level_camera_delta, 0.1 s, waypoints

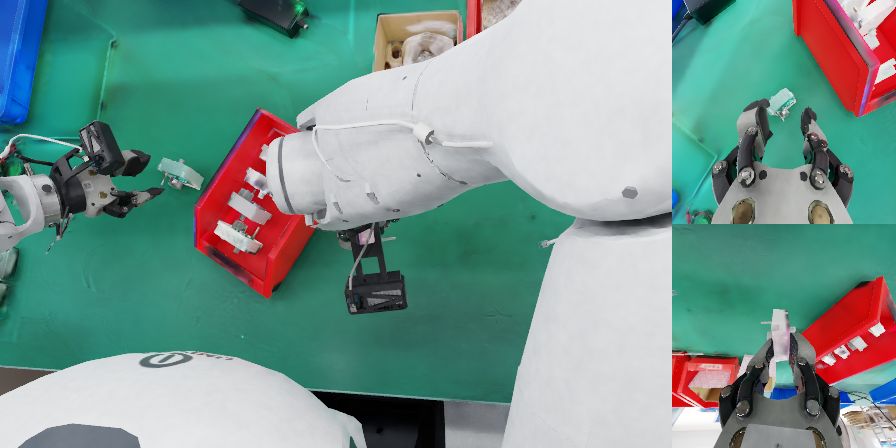R -125 704 156, -3 100 -3, -99 -3 -10, 21. L -486 746 267, 57 72 40, 45 13 -88, 41. Camera 850, -22 95 22, 97 23 0

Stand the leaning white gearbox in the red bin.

R443470506504464501479 L495489514494532514499
